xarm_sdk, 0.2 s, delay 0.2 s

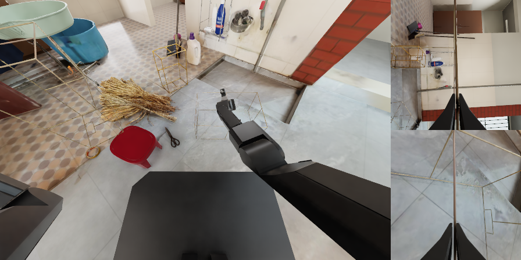R 721 -189 209, 58 -40 -71, -5 -89 46, 5. L 479 605 632, 99 -15 6, -6 1 100, 4. Base. Camera 218 26 773, 50 1 -87, 0 -100 -1
right.set_servo_cartesian([720.6, -189.3, 208.9, 146.7, -32.5, 16.0])
right.set_gripper_position(39)
left.set_servo_cartesian([479.4, 604.7, 632.4, 86.4, 0.2, 81.3])
left.set_gripper_position(37)
base.move(0.0, 0.0, 0.0)

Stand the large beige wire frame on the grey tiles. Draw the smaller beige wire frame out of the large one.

right.set_servo_cartesian([720.7, -183.0, 198.7, 145.4, -32.1, 16.2])
right.set_gripper_position(0)
left.set_servo_cartesian([461.1, 659.5, 631.1, 86.6, 0.2, 85.1])
left.set_gripper_position(0)
